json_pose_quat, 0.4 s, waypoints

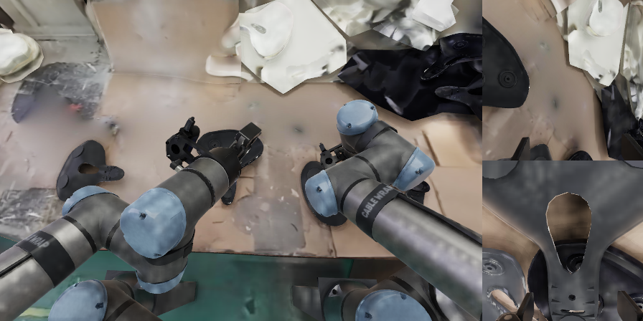R 364 -374 77, -3 -42 -91, 97 20 -12, 80. L 347 -24 282, 72 -38 -58, 38 -49 79, 86. Camera 72 -33 753, 45 4 -89, 3 -100 -3
{"right": {"position": [0.364, -0.374, 0.077], "rotation": [0.125, 0.608, 0.764, -0.178], "gripper": 0.080}, "left": {"position": [0.347, -0.024, 0.282], "rotation": [0.357, 0.814, 0.360, 0.285], "gripper": 0.086}}

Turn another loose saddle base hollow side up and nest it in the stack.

{"right": {"position": [0.363, -0.385, 0.054], "rotation": [0.124, 0.607, 0.764, -0.179], "gripper": 0.081}}
